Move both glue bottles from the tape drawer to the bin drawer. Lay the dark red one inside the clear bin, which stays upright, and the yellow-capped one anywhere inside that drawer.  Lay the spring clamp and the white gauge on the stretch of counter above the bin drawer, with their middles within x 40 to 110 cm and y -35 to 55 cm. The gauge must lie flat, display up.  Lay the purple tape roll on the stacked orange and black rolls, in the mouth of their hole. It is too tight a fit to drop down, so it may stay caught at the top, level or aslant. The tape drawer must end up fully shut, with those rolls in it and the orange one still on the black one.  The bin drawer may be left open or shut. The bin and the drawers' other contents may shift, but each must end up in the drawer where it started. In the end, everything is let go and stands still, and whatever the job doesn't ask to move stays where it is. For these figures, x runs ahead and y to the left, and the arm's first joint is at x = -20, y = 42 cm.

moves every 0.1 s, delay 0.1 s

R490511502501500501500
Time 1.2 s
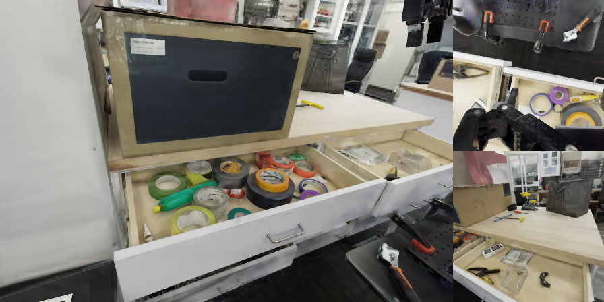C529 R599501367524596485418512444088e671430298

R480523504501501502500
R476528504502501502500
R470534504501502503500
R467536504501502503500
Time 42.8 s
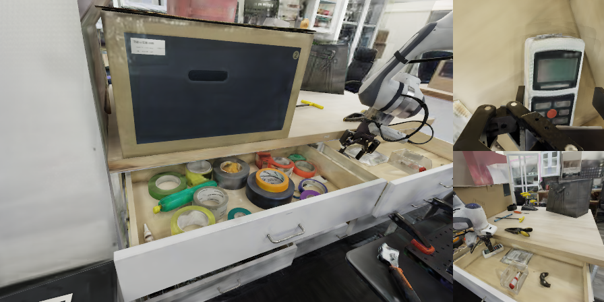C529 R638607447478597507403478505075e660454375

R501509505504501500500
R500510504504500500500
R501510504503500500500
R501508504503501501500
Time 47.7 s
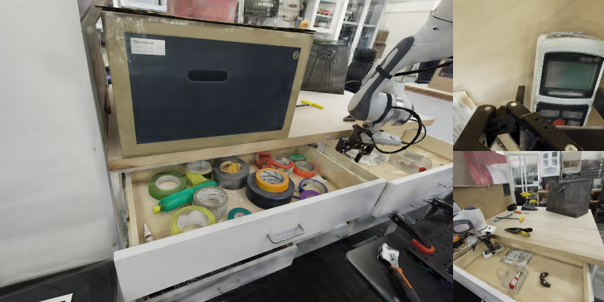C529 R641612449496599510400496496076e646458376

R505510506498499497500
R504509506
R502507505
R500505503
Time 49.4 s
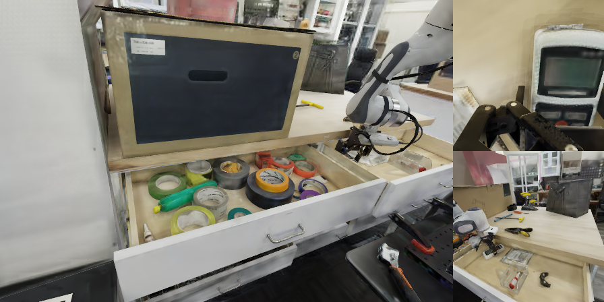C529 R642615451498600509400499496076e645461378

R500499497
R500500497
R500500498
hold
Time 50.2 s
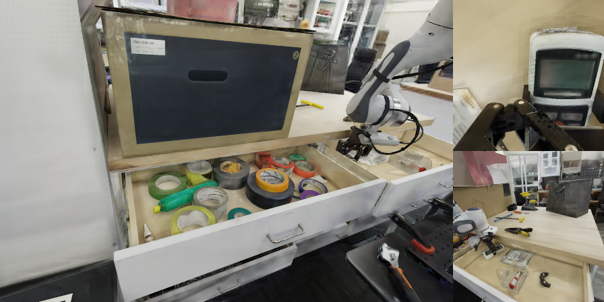C529 R642615450498600508400499496065e645460377

R501501501501501500460
R501501501501500500460
hold
hold
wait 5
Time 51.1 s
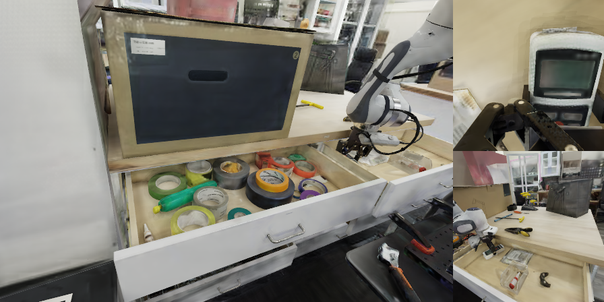C529 R642615450498600509400498496065e645460377

hold
hold
hold
hold
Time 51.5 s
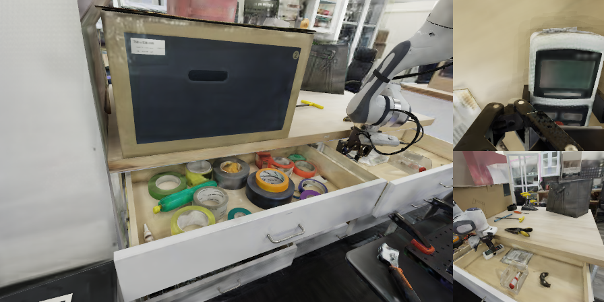C529 R642615450498600509400499496065e645460377

R503494497
R504487494
R508478485
R510468478
R515455466
R519445456
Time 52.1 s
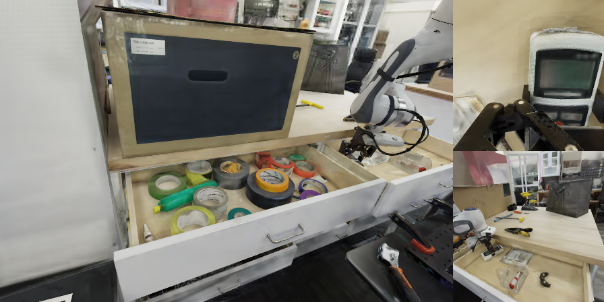C529 R645612445499600509400499497065e647455373

R517433453500497501490
R513425453500495501490
R505439465500495501490
R494433473499495502490
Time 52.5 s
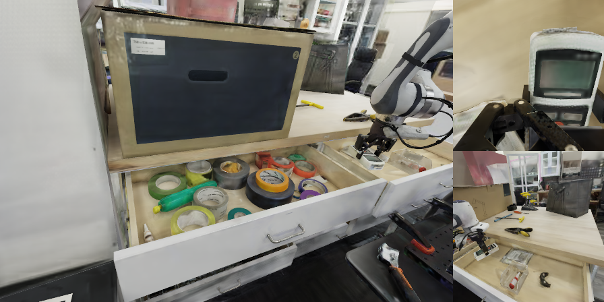C529 R651597435500599510400500493065e652444361

R487428481499495502490
R479422497499494502490
R473418508499493502490
R470434520499494502490
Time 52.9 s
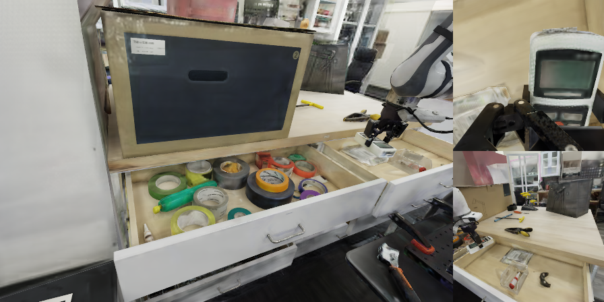C529 R648579433498599510401500485065e657435347

R470451530498495502490
R471468538498495501490
R478482532497497499490
R476490536497496499490
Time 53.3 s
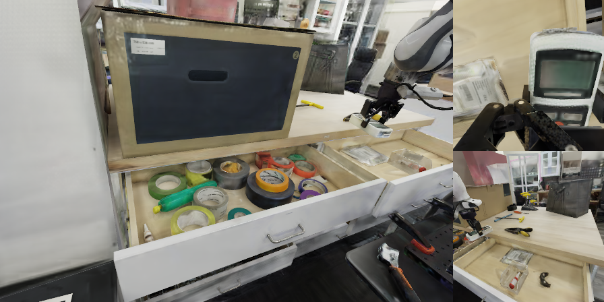C529 R641567440496599511402498480065e659433342

R473494540497496499490
R468495546497495500490
R472496539497496500490
R470496541497496501490
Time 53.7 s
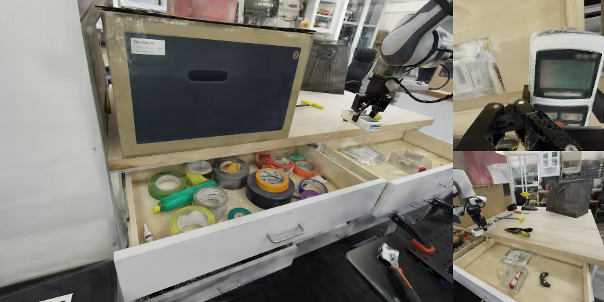C529 R635566450497599511403500477065e655435348

R470496542497496501490
R467495547497495501490
R472495539498496501490
R471496541497496501490
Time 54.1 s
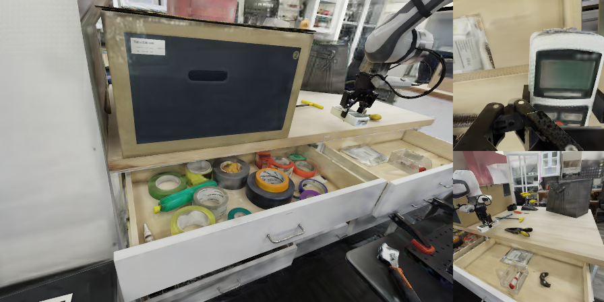C529 R630566458497599511404500473065e651439354

R471497542497496501490
R470497543497496501490
R471502541497495501490
R473508536497495501490
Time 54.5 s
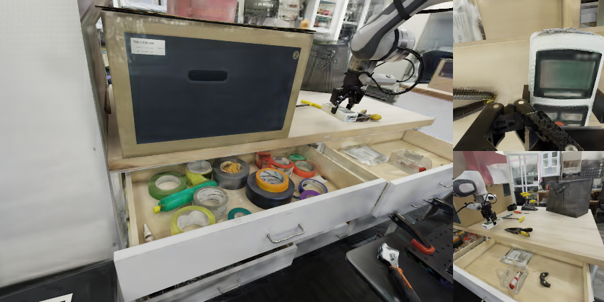C529 R624566469497599510405500470065e647444361

R479508527497496501490
R484512519497497501490
R487513512497498502490
R488510508497498502490
